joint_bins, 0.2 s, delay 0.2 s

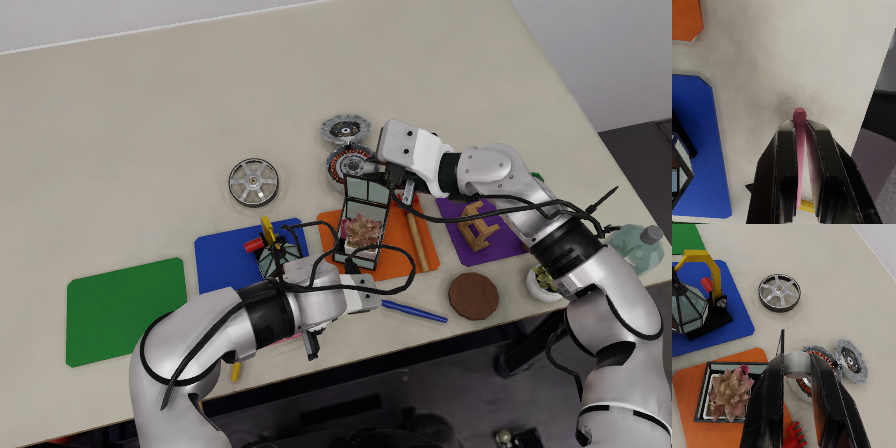R joints -66 -46 44 25 35 18 43, 429 -65 181, 53 71 -46, 85 -41 34, 17. L joints -87 29 -87 4 -51 72 -35, 275 50 34, 1 1 -100, -99 -10 -1, 7. Camera 68 60 712, 47 -10 -88, -20 -98 0

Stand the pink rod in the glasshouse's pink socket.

128 128 128 128 128 128 128 47 128 128 128 129 128 128 128 0
